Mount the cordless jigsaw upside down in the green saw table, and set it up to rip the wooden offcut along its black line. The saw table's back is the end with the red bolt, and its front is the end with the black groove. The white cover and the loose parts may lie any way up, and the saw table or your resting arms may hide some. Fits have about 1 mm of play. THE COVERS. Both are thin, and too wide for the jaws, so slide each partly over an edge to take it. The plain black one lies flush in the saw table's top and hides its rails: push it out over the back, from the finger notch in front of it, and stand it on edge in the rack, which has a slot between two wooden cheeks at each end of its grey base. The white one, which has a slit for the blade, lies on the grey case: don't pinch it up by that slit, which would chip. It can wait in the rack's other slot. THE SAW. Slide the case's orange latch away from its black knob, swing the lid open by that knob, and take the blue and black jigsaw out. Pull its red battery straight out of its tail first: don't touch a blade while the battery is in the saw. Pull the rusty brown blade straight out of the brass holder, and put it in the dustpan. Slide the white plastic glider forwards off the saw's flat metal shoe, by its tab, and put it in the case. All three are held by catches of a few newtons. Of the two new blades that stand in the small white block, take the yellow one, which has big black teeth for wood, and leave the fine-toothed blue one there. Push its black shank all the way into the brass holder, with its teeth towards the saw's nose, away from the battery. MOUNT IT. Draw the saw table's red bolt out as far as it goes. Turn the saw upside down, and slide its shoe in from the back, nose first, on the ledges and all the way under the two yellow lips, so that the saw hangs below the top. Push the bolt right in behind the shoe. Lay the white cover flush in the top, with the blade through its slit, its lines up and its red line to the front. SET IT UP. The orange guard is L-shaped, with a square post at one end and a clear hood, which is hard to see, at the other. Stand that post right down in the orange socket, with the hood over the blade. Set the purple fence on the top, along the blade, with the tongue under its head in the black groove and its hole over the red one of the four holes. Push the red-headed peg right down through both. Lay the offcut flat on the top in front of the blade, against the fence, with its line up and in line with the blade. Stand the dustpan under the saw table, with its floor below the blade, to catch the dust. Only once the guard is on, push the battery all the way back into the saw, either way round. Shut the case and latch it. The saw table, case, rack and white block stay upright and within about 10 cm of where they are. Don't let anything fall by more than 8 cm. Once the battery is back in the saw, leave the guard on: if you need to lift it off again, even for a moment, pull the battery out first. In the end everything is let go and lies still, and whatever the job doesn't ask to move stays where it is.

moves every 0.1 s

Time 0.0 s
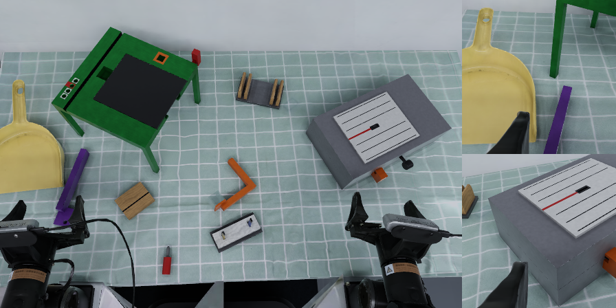C567 R578674300507536593599510489100 L420674297492535593600498509100

R494498500496495498500 L501487503496501502460
R487495501493491497500 L502475507491502503460
R477490502487483494500 L506461516487504505460
R471486502484478492500 L509456523484506506460
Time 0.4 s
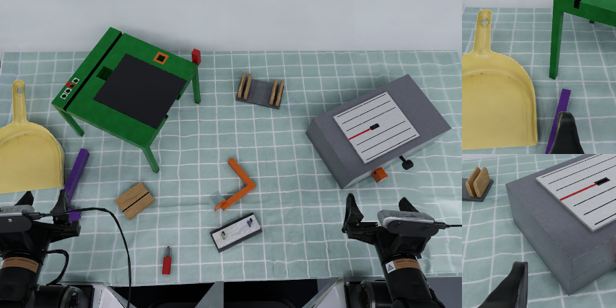C567 R573673300497545589600507500100 L420666300493545589600503507047

R465484503482474490500 L512457533483508506460
R464485503481473488500 L513461539484508505462
R463488504482471486500 L514469545484509504478
R462490503483470485500 L514475548485510503500
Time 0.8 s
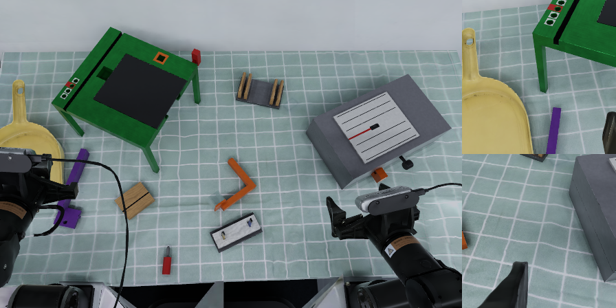C567 R561669301478563574595498530100 L424653312498560580600509496000

R459492502484469485500 L514483551485510502500
R456493500484469486500 L514488552486510502500
R454495499484469486500 L514494554487510501500
R454496497485469485500 L514499554487510501500
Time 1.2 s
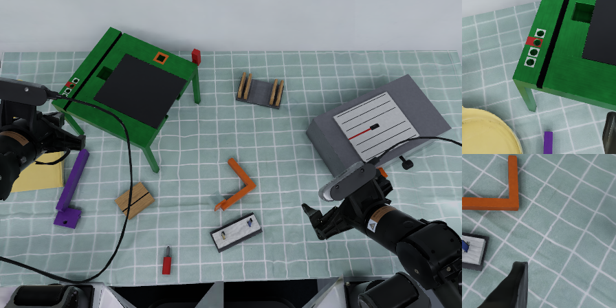C567 R547666300467579551578493562100 L429649330505572569598510483000

R453499495487469485500 L514505554488510500500
R452501492487468485500 L514510553488510500500
R452504489488469485500 L514514552490511499500
R453506487489469485500 L514518551490511499500
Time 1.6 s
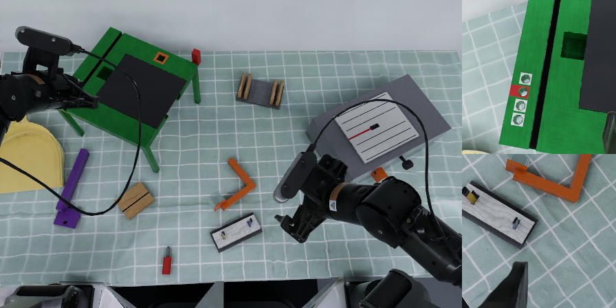C567 R531667298468591527551492586100 L433653348512581558595507470000

R461507486491474488500 L513523549491511498500
R469507487493479490500 L513526547491511498500
R482504491496487494500 L512526540492510497500
R491501495498494496500 L511525535493509497500
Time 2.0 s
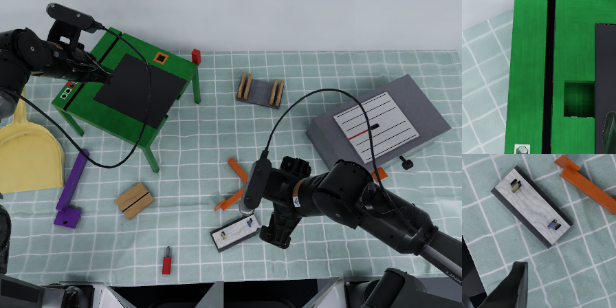C567 R522669294473595514531495595100 L437662363520586548591501459000

R496500498499497498500 L507516521495506498500
L503507510498503499500
L501500503
L500497501
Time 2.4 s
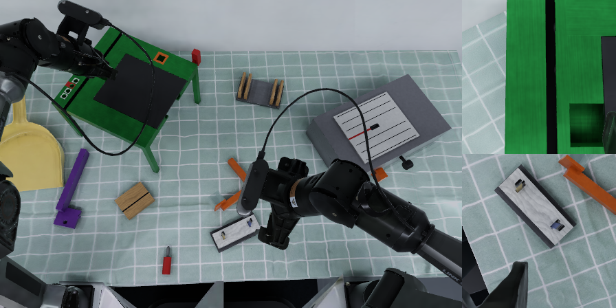C567 R521669294473596513530495595100 L438666366522587544589500455000

L500497501
L500498501
hold
hold
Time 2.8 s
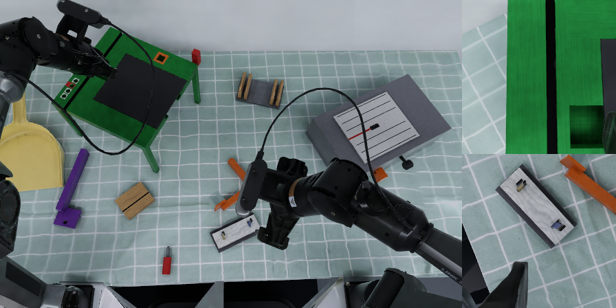C567 R521669294474596513529495596100 L438665367523587544589499455000

hold
hold
hold
R492502504502497503460 L498511501
R483504508504494505460 L495522503500498500500
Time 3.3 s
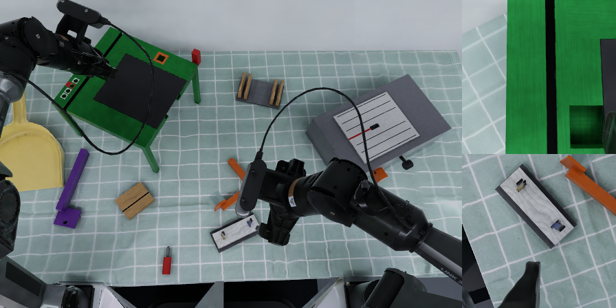C567 R520669294473595513527495596076 L438666367523587544589499455000

R471505514508490509460 L495528503
R463507518510488512461 L496528503
R459507520512487513473 L498518502
R458508521514487512490 L499509502
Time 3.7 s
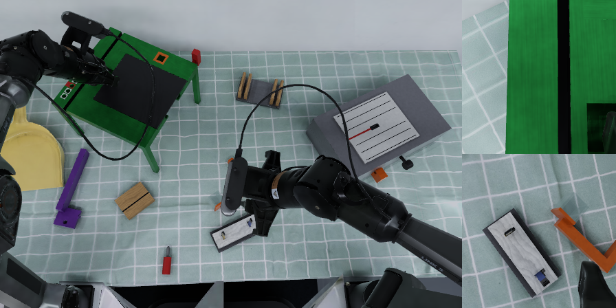C567 R509671300460590518515487598028 L437673367523587544590498456000

R460507524516488512500 L507503498
R461506526517488512500 L514501494
R464505528520489511500 L518501491
R467504530522491510500 L522498489
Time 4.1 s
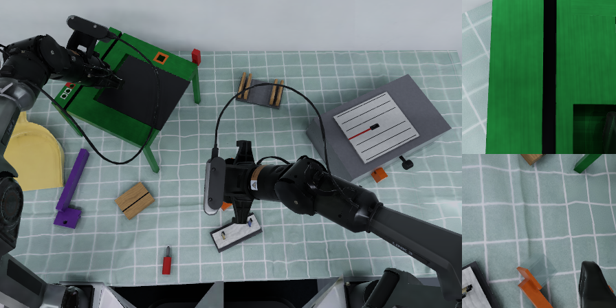C567 R497673307448582526504472596027 L439675366523587544590498457000

R472503532523493508500 L522497489
R475502533524494507500 L522497489
R478501533526495506500 L515497492
R480500534528495505500 L508497495
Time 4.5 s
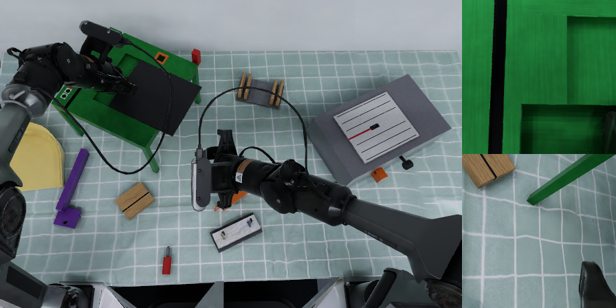C567 R488675317439569540498448585027 L446675363523587544590498457000

R483499530526496505500 L499484499
R486497526525496504500 L494470502
R490496523525497502500 L484453494503497500500
R493496523526498501500 L475443486505493500500
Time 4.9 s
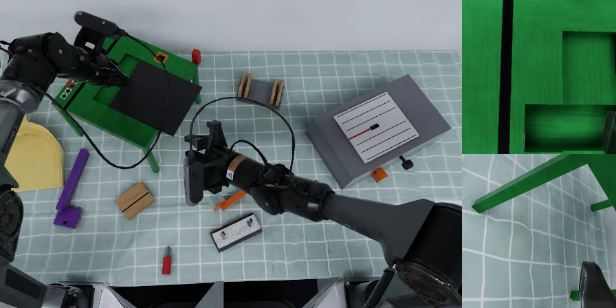C567 R481675327434551555496424565027 L444666362523586545591498458000

R497496523526501500500 L465444469506487501500
R501495524526503499500 L461449456507483501500
R505495523526504498500 L465461455507483501500
R509494522525505497500 L471473459505486501500
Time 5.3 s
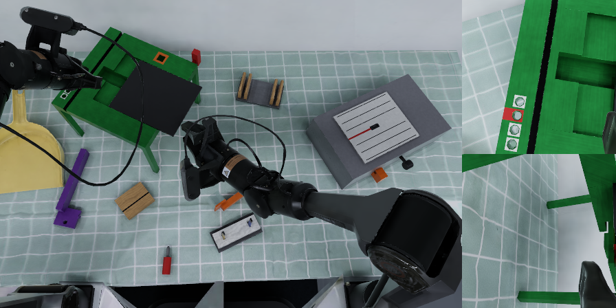C567 R480674334435537567495411545027 L434651352516583554596501471000

R512494519524506496500 L482486475503491501500
R514494518524507495500 L490494487501495501500
R514494514520507495500 L495499495
R514495511517507496500 L497500497
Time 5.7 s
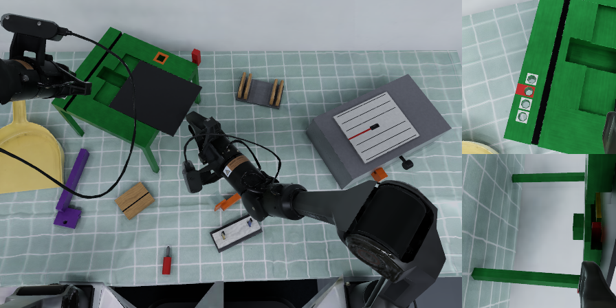C567 R483673340440522577490403521027 L431647347512582556597501478000

R510496506510505498500 L497500497
R507497503506503500500 L497500497
R505498500 L498499498
R505498499 L499499499
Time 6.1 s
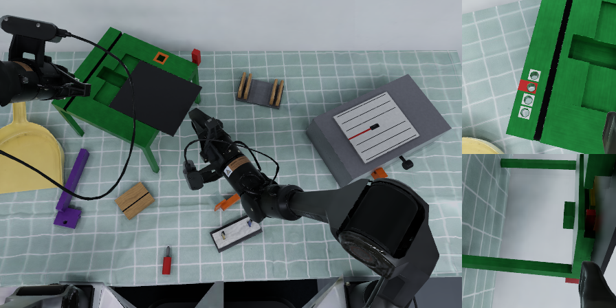C567 R484673342444517581489401513027 L430647346511582556598502479000

R504498499
R504499499
R503498500
R502498500
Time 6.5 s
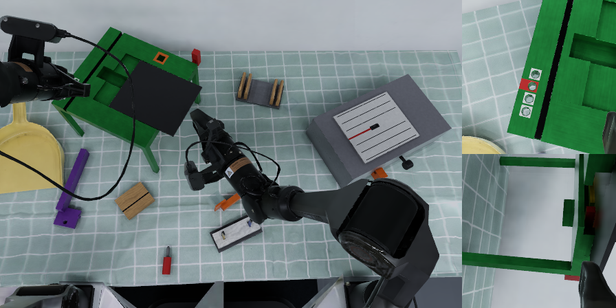C567 R485673342444516581489401512027 L430647346510582556598502479000

R501498500
hold
hold
R497498509
R494498518501501501500
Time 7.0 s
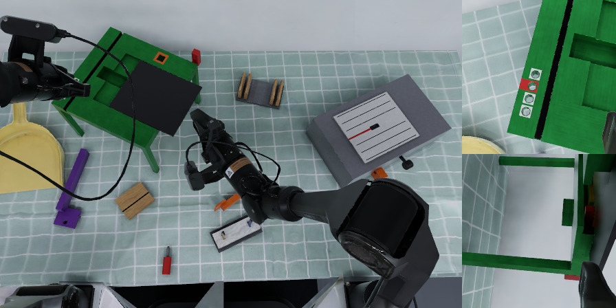C567 R485672342444515581490401512027 L430647346510582556598502479000

R489499524
R486502527
R485504525
R485504523
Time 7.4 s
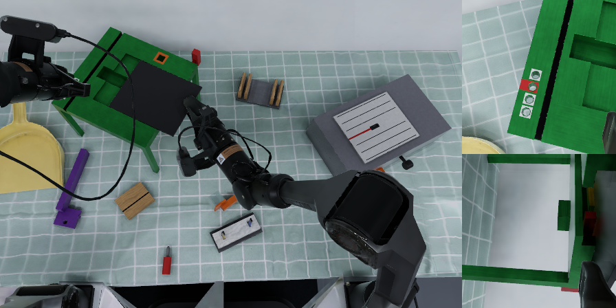C567 R481672350445514582492401511027 L430647346510582557598502479000

R490503516
R494503509
R497502505
R498502503
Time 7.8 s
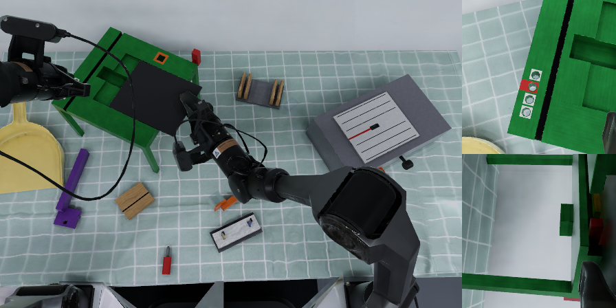C567 R479673352445514582492401512027 L430647346510582557598502479000

R498502503500499499473
R498501503501500499473
R498501503500500499487
R500503502
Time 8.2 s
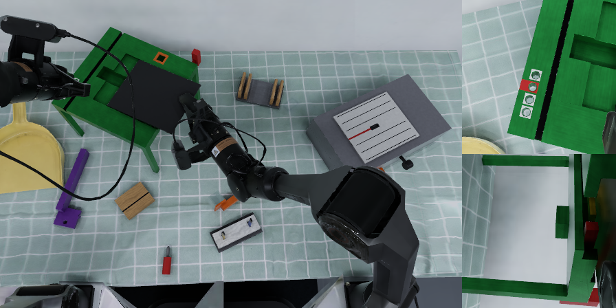C567 R478672352444513582492401510005 L430647346510582557598502479000

R501504501
R501504501
R501505500
R501505500
R501504500
R501504500
R501504500
R501504500
R501504500
R501503500
R501503500
R501502500
R501502500
R501502500
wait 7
R500495499505500503497
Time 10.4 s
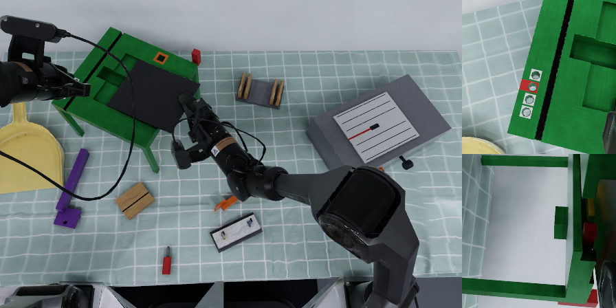C567 R478672353444513582491401510005 L430647346510582557598502479000

R500489499509500506497
R500478498510500507497
R500463498511500508497
R500455498509500506497
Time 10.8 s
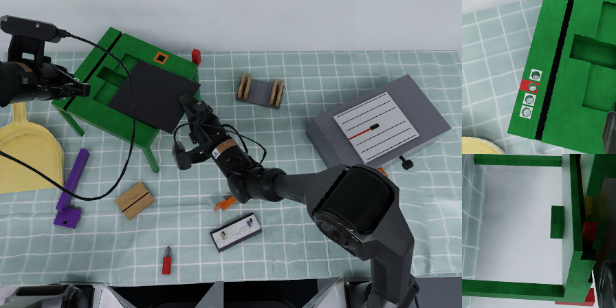C567 R479671353444508583493400506004 L430647346510582557598502479000

R500448498508500506497
R499453498507500506498
R498459498506500507498
R498464499507500507498
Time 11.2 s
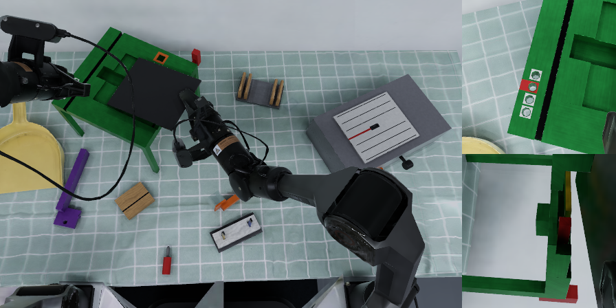C567 R479668352444510582492401506004 L430647346510582557598502479000

R497465499507500508498
R497464499508500508498
R497463499508500508498
R497467499507500507498
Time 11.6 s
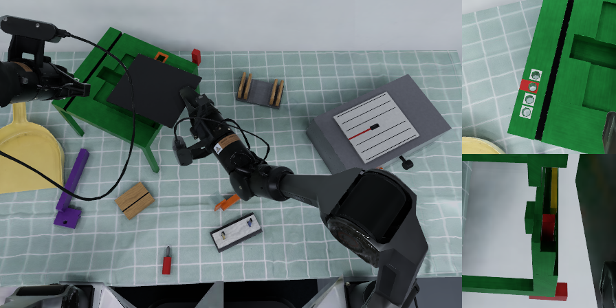C567 R479664353444506583494400504004 L430647346510582557598502479000

R497475499505500506498
R497486499503500504498
R498495499
R498500499
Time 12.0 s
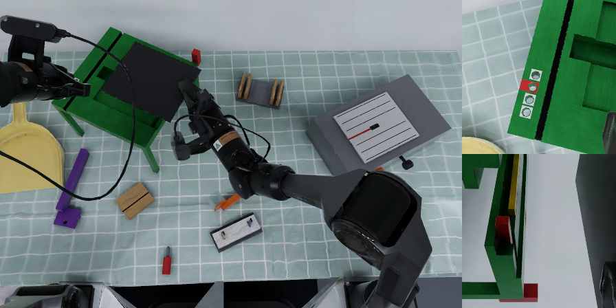C567 R479659353444500583498400499004 L430647346510582557598502479000

hold
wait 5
R508502506496503504498
R515503511493507508498
R526504518487512515498
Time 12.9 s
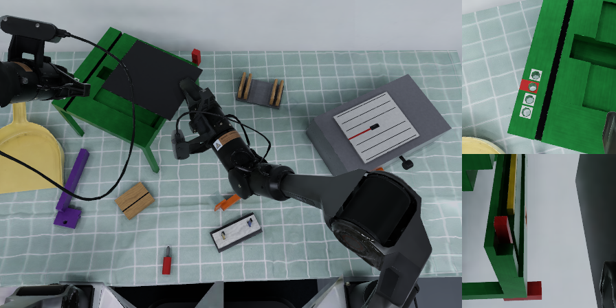C567 R481659354447501585504400504004 L430647346510582557598502479000

R534506522484516519498
R541507525481519523498
R545507525481520525498
R546508522481521527498
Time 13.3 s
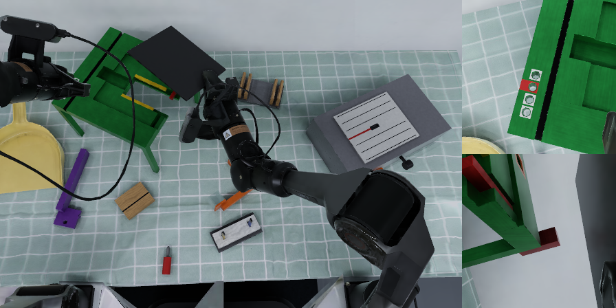C567 R493661361465508593531407520004 L430647346510582557598502479000

R545509519482521528498
R543512515483521528498
R543513512484521528498
R541514509485521529498
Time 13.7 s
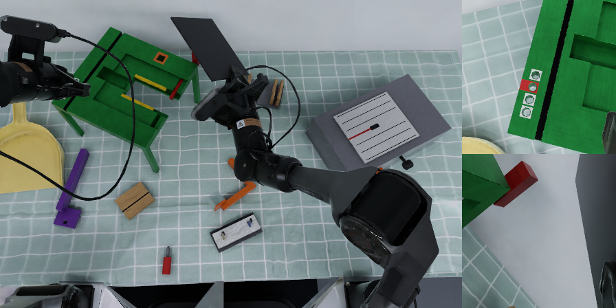C567 R506665366485518597563426523004 L430647346510582557598502479000

R540515507485521529498
R538516504486521529498
R536516502487521529498
R534517499488521530498
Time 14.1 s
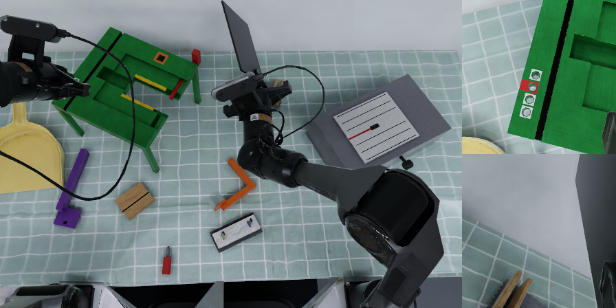C567 R518670367502531595588454513004 L430647346510582557598502479000

R532517498489521530498
R529518496489522530498
R526519494490522529498
R522522493491519526498
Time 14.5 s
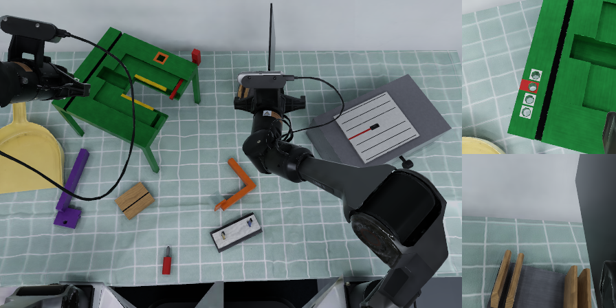C567 R528676366515544589598485491004 L430647346510582557598502479000

R518526493493517523498
R510530496495510515498
R505536498497504507498
R502531499497500501498
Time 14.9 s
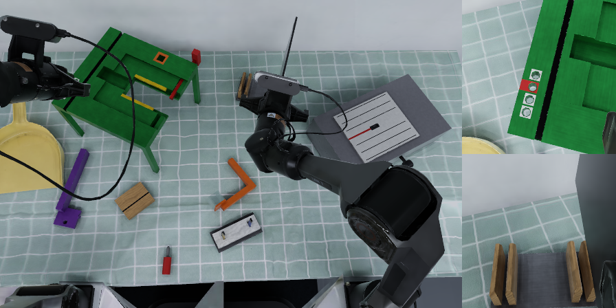C567 R531682365519549585597503477004 L430647346510582557598502479000

R501522499497497498498
R501511499498497497498
R501507499498497497498
R501508499498497497498
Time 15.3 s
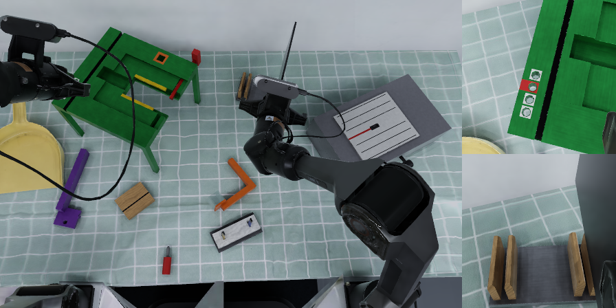C567 R531685364519550585597503477004 L430647346510582557598502479000

R501508499498497497498
R501507499498497497498
R501505499498498498498
R501502500
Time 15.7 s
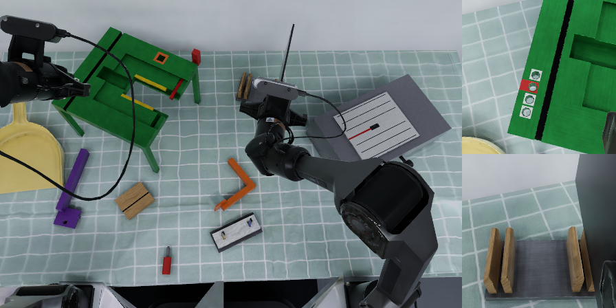C567 R531687364518551584598502478004 L430647346510582557598502479000

hold
hold
hold
hold
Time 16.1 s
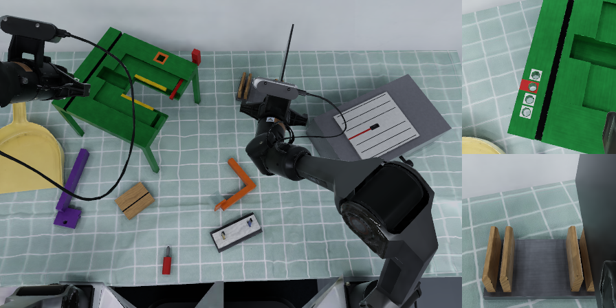C567 R531687364518551584598501479004 L430647346510582557598502479000

R501508500
R501516500
R501523500
R501526500
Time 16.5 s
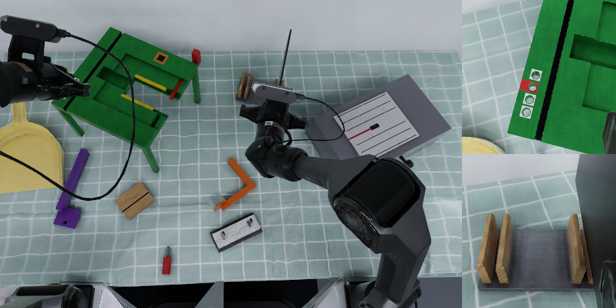C567 R531691364517552584598499480004 L430647346510582557598502479000

R501526500
R501525501
R502515501
R502506501
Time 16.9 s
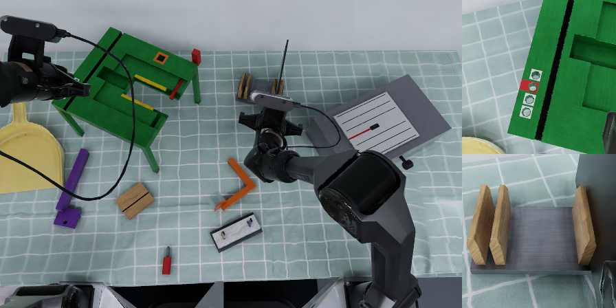C567 R531700364517552584598500480004 L430647346510582557598502479000

R502500501
R502500500
R502500500
R502499500
R502499500
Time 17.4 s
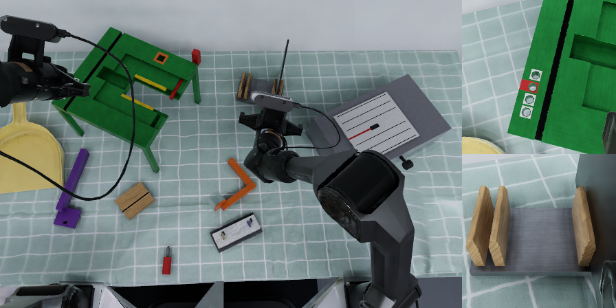C567 R531700364517552584598500480004 L430647346510582557598502479000

hold
hold
hold
hold
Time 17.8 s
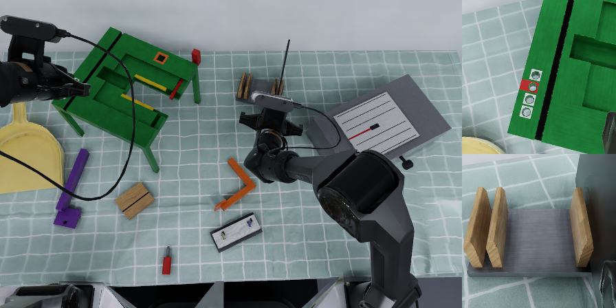C567 R532700364518551584598500479004 L430647346510582557598502479000

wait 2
R500500500500500500522
R500500500500500500522
R500500500500499500515
hold
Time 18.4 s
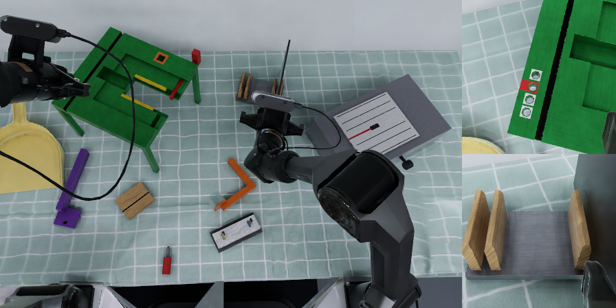C567 R532700364518551584598500479024 L430647346510582557598502479000

hold
hold
hold
R495500487 L509502509501502500530
